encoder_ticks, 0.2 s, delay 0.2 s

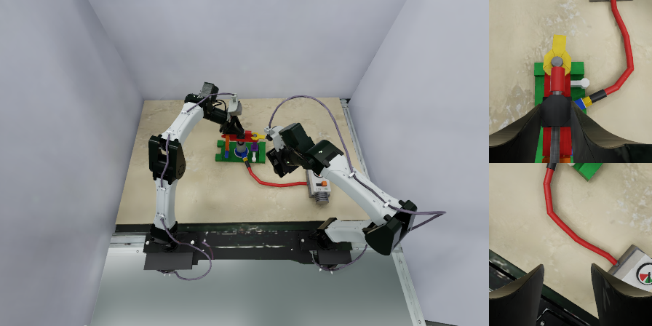R joints 39 72 71 -55 1 0, 233 -125 216, 45 35 -82, 61 -79 0, 49. L joints -18 128 119 -58 61 66, 427 24 179, -10 -89 -45, -99 12 -1, 30. Camera -163 8 966, 48 0 -88, -1 -100 -1
2493,2868,2860,1426,2060,2048,49,1841,3506,3403,1385,2745,2796,30

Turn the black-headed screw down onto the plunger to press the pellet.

2493,2868,2860,1426,2060,2048,50,1842,3509,3403,1373,2751,2807,50
